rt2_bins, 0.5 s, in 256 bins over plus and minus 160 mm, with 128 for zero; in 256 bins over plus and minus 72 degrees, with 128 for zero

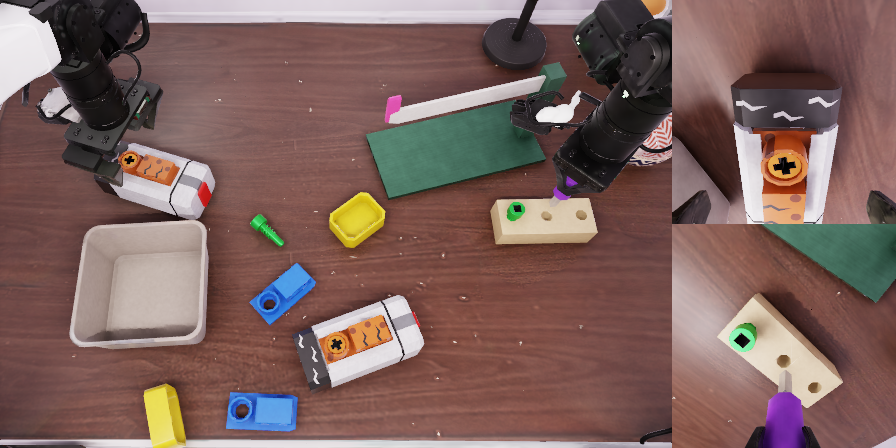R 344 -300 134, 2 1 -100, 74 -67 0, 21. L 409 284 97, 0 1 -100, 95 -30 0, 93. Camera 3 0 723, 43 0 -90, 0 -100 0

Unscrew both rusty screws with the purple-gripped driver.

0 132 145 148 136 120 138 255 140 104 140 115 108 111 142
